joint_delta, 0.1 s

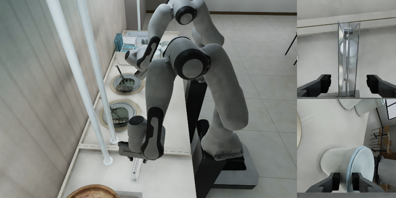R joints 36 33 -26 -128 6 115 118, 373 -295 133, -64 -25 -73, -68 -25 69, 20. L joints -7 31 19 -146 14 178 137, 418 435 95, 0 18 -98, -99 11 2, 59. Camera 320 915 1031, 5 -71 -70, -100 -7 -1

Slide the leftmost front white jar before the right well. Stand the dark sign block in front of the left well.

R491505508511513494504532 L507521490510486518506501
